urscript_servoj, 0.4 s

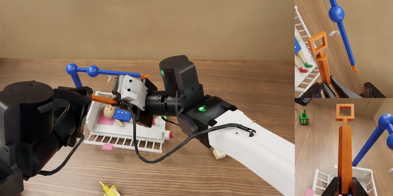R joints 36 91 69 -4 -36 -36, 316 102 274, 24 91 -35, 94 -13 32, 13. L joints -30 50 63 -41 -20 -83, 275 158 342, 89 -13 -44, 37 -35 86, 37. Camera 7 -5 703, 60 6 -80, 5 -100 -4
servoj([0.6319, 1.5804, 1.2012, -0.0697, -0.6345, -0.6297]) # right
rq_move(218) # right
servoj([-0.5293, 0.8810, 1.0995, -0.7078, -0.3418, -1.4426]) # left
rq_move(151) # left

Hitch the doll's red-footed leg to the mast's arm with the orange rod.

servoj([0.6249, 1.5864, 1.2458, -0.0841, -0.6606, -0.6367]) # right
rq_move(255) # right
servoj([-0.5444, 0.8830, 1.0566, -0.7044, -0.3634, -1.4693]) # left
rq_move(150) # left
